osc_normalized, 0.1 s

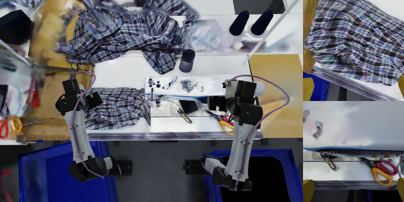R 276 -288 315, 48 2 -88, 1 -100 -1, 94. L 292 341 235, 30 7 -95, 47 -88 8, 94. Camera -3 15 1140, 32 2 -95, -1 -100 -2

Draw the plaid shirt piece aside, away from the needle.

[0.000, 0.000, 0.000, 0.000, 0.000, 0.000, -1.00, 0.022, 0.043, -0.058, -0.019, 0.021, 0.105, -1.00]
